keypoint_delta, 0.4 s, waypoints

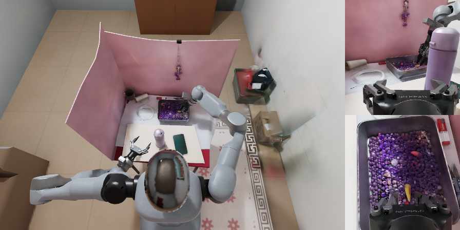R 66 1264 706, -37 92 7, 13 -2 99, 34. L -189 1175 432, 49 21 85, 87 -6 -49, 96. Camera 1294, 0 88 47, 100 0 0

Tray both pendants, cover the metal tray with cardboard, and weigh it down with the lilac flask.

R504470500499501496500500505 L531487461502494501494488505
